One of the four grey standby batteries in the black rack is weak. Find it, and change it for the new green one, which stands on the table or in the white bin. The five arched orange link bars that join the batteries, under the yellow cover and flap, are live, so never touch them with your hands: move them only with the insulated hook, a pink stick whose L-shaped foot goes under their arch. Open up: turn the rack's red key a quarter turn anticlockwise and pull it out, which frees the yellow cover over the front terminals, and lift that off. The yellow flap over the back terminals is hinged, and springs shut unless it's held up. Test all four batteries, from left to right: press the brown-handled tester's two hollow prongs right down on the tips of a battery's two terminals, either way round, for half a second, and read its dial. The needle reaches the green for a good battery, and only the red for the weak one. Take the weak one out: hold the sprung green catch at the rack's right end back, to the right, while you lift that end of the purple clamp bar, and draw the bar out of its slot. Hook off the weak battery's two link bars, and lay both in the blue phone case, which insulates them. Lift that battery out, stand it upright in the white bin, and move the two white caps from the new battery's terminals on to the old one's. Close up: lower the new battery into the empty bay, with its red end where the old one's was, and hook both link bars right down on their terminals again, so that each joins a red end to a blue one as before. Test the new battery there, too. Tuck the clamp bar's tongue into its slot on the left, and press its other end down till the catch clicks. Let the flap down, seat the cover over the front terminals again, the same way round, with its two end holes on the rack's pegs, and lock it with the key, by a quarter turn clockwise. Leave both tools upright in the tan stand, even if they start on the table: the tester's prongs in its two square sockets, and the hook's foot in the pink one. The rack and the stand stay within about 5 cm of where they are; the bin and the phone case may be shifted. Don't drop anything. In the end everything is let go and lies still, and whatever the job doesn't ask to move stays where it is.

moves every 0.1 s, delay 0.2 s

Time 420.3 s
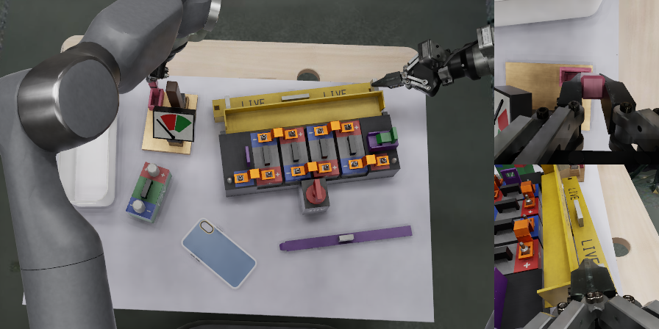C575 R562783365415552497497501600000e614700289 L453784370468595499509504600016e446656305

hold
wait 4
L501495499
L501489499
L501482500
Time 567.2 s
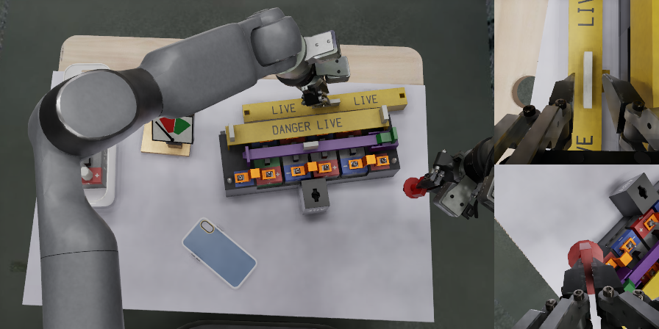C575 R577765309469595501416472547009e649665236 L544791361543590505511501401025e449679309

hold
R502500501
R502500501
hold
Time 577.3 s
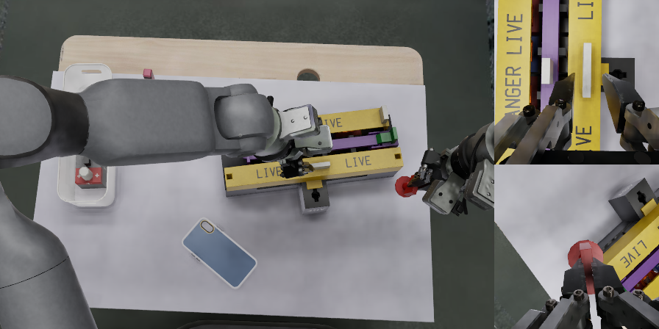C575 R572766310473596498412476540009e644661245 L532773322544590506512501401025e430649297

R438509503497474488493 L444478488500502499500e453478462
R442509504498475489493 L444476488500503499500e452481456
R452509504498479491493 L446478489500502499500
R460509503498483493493 L451479491500501498500
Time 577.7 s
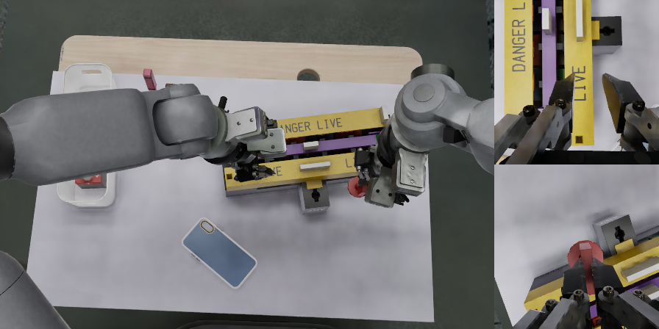C575 R550768310489599489401490510009e624650273 L512765318546589504508501400025e413642284

R474513502499489495493 L461483491
R484516501499494497493 L468486494500501499500
R494516500499497499493e493515511 L480491496
R497514500e499514507 L486494498
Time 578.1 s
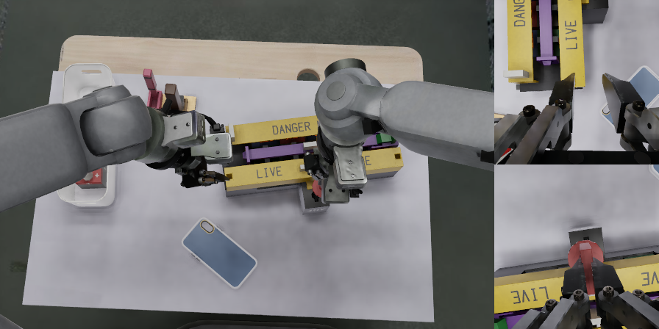C575 R536773311501599487401500489009e605649288 L492757313547588503505501400025e398640267

R499508498 L494497498
R499503499 L498498500
hold
hold
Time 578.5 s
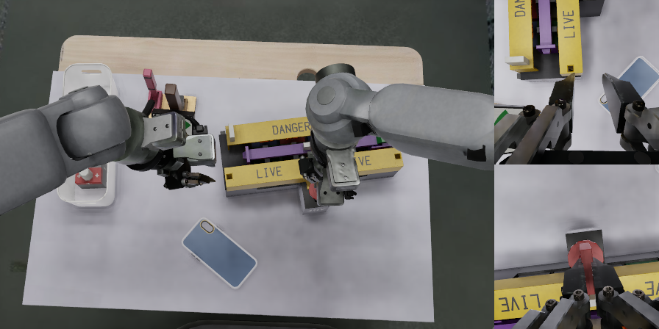C575 R535777311502599486401500488009e604652290 L489755313548588503505501400025e394640263

R498501499
R498501499501501500493
R498503499
R499505498
R499507498
R500508498
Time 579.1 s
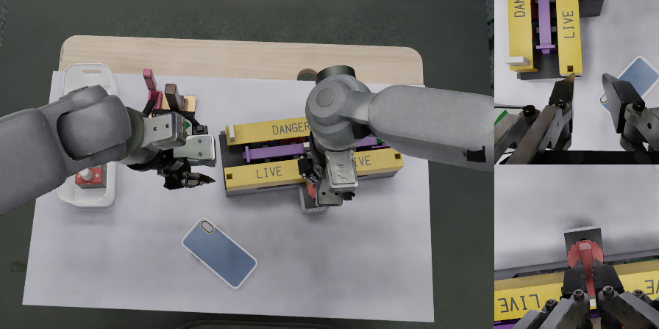C575 R535777311501599487401500490009e604653290 L489755313548588503505501400025e394640263

R500508499
R500508499
R500508499
R499508500
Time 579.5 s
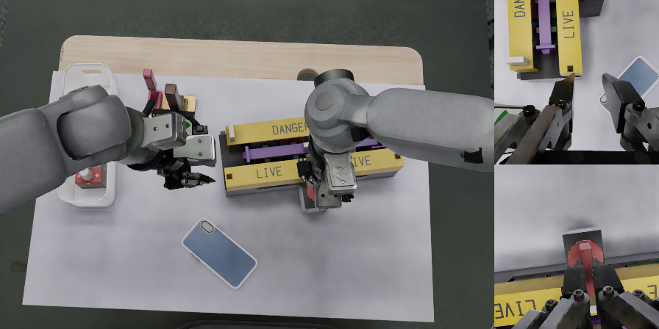C575 R535780311501599487401500489009e603654291 L489755313548588503505501400025e394640263

R499507500
R500507500
R500507501
R500508501
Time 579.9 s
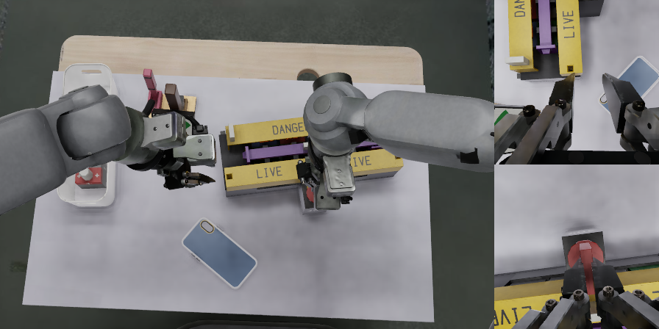C575 R535783311501599487401500489009e603656292 L489755313548588503505501400025e394640263

R499506500
R499503500
hold
hold
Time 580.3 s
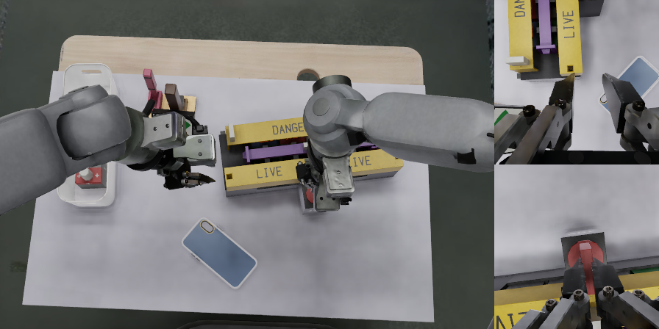C575 R535785311501599487401500489009e603657293 L489755313548588503505501400025e394640263

hold
R500501501500506500493
R499501501500513500493
R499501501500529500493
R499501501500542500493
R499501501501547500493
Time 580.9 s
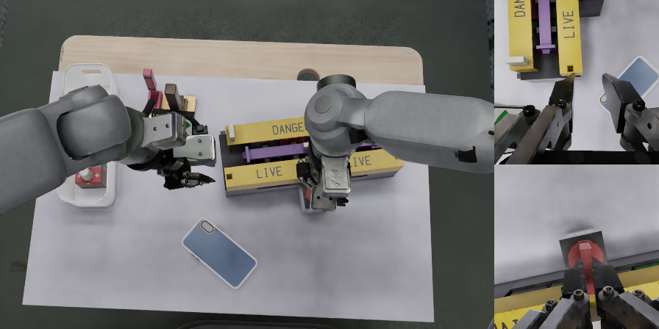C575 R535785311499599486401501511009e604657292 L489755313548588503505501400025e394640263

R500501501501549500493
R500501501501550501493
R500501501500550501493
R500502500500544500493
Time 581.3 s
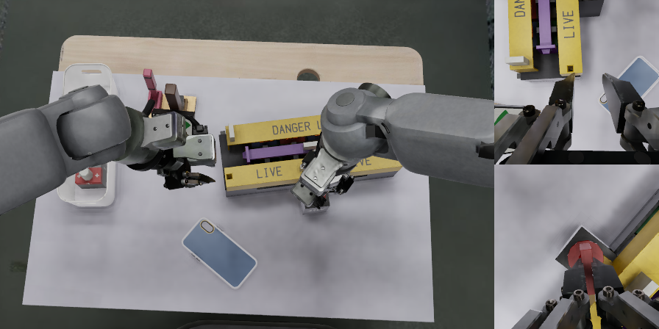C575 R534785311491599490427500568009e610659289 L489755313548588503505501400025e394640263

R500502500500538500493
R500501500500526500493
R500501500500516501493e489476501
R501501500501506499493
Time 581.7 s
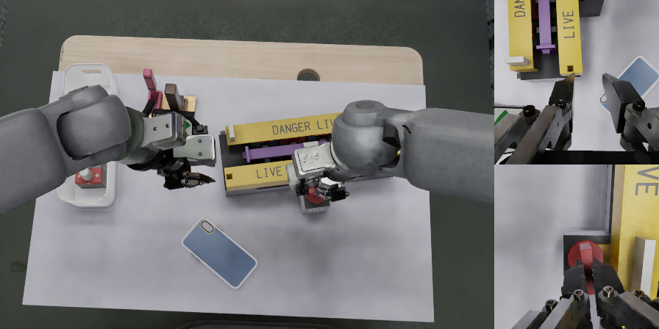C575 R534784312486599497484501599009e617664286 L489755313548588503505501400025e394640263

R501501500
hold
hold
hold
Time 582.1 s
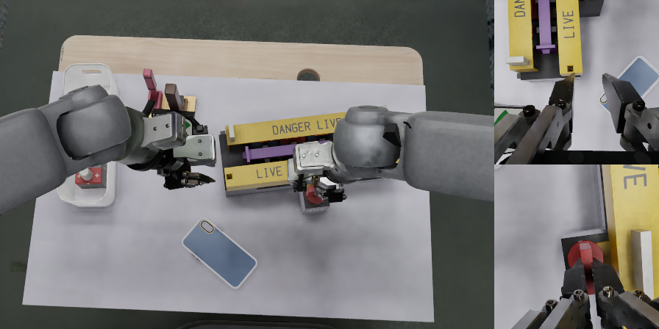C575 R534784312487599498489500599009e615659286 L489755313548588503505501400025e394640263

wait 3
R501501500500500500519
R501501500500500500519
R501501499500500500516
R500501499500500500506
hold
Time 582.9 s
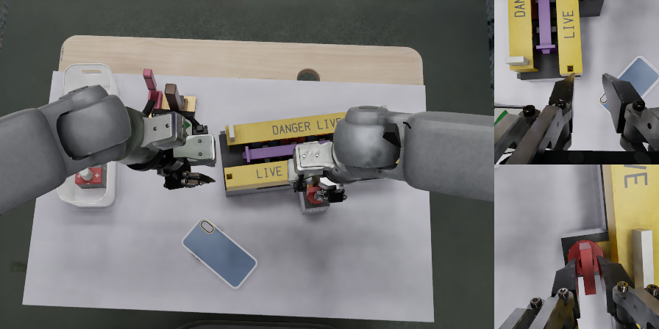C575 R534785312487599498489500599024e615659286 L489755313548588503505501400025e394640263

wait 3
R500495499
R500490499
R503480500e494472493
R505473501e493463489
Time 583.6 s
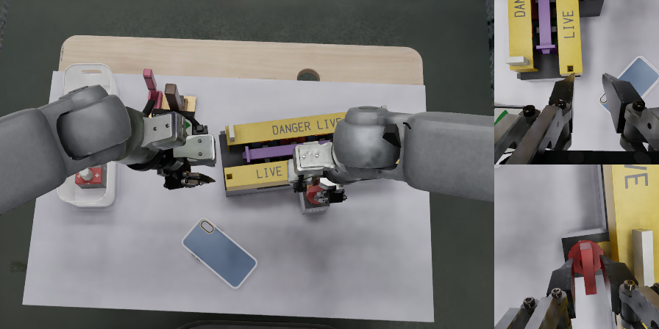C575 R534784311487599498489500599027e615656285 L489755313548588503505501400025e394640263

R517470504
R525471501
R533470500e512466466
R536468499e510462462
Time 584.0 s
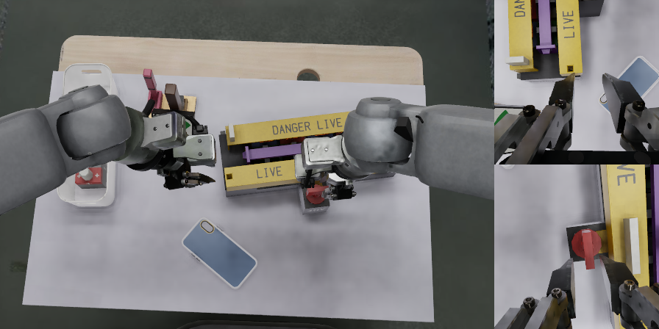C575 R538775311487599498489501599027e615647280 L489755313548588503505501400025e394640263

R534471500
R528475501
R517483500e501481480
R511489501e494481487
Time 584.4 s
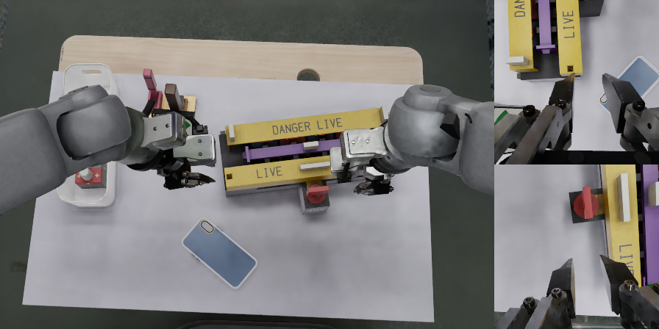C575 R550764310487599498489501599027e619636268 L489755313548588503505501400025e394640263

R507495501
R503498501
hold
hold
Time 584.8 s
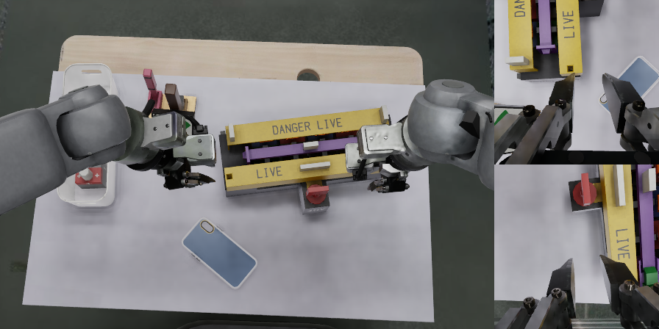C575 R554760311487599498489500599027e620632263 L489755313548588503505501400025e394640263

hold
hold
hold
hold
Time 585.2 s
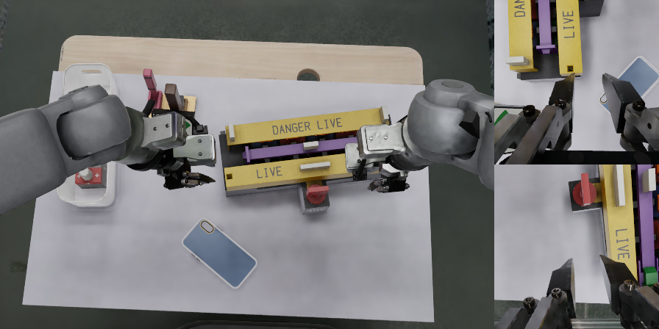C575 R554760311487599498489500599027e619632263 L489755313548588503505501400025e394640263

hold
hold
hold
hold
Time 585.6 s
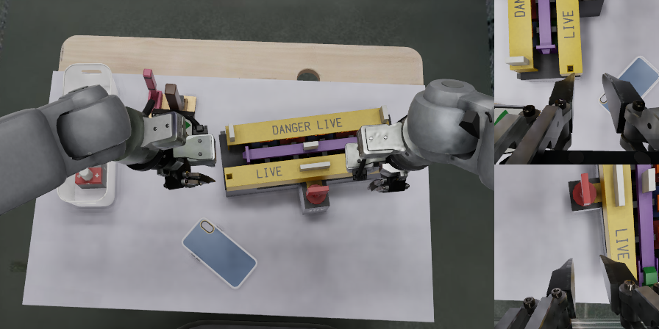C575 R554760311487599498489500599027e619631263 L489755313548588503505501400025e394640263

hold
hold
hold
hold
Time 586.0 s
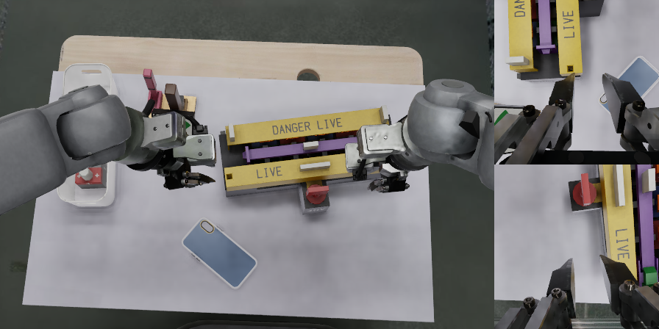C575 R554760311487599498489500599027e619631263 L489755313548588503505501400025e394640263

done
